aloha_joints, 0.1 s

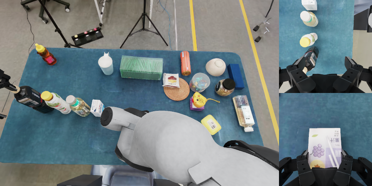R joints 20 19 12 -142 -48 136 113, 367 -98 25, 7 -49 -87, -99 -11 -2, 56. L joints 23 -32 -3 -140 -1 108 66, 358 376 365, -1 0 -100, -100 1 1, 85. Camera 230 -57 839, 37 1 -93, 6 -100 1
[0.393, -0.558, -0.050, -2.440, -0.024, 1.879, 1.153, 1.00, 0.353, 0.331, 0.203, -2.483, -0.832, 2.378, 1.975, 0.66]

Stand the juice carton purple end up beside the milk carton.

[0.393, -0.558, -0.050, -2.440, -0.024, 1.879, 1.153, 1.00, 0.332, 0.255, 0.228, -2.487, -0.743, 2.344, 1.886, 0.19]
